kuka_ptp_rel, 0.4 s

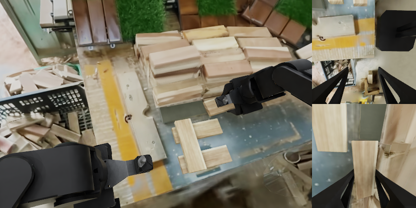R joints -72 12 106 -25 -21 52 3, 616 -181 27, 21 14 -97, 97 12 23, 48. L joints 59 -41 -71 77 58 -55 -66, 452 207 115, 0 -20 -98, -100 -2 0, 72. Camera 392 173 583, 41 -21 -89, -23 -97 12

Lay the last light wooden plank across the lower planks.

R: PTP_REL {A1 -1.37, A2 4.60, A3 -2.21, A4 -10.00, A5 -3.54, A6 -0.05, A7 8.03}
R: GRIP(34.9)
L: GRIP(72.3)
